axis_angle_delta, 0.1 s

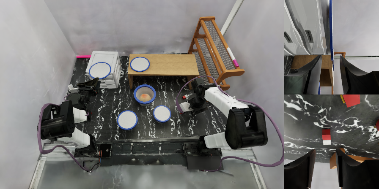R 238 -320 65, 3 -6 -100, 93 38 1, 38. L 373 298 176, 99 -10 0, 0 0 100, 31. Camera -122 11 846, 51 2 -86, 0 -100 -2

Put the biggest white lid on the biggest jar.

right gripper: 3.8
left position: 0.7 0.5 0.0; rotation: 0.23 0.01 0.97 1.5; gripper: 2.6
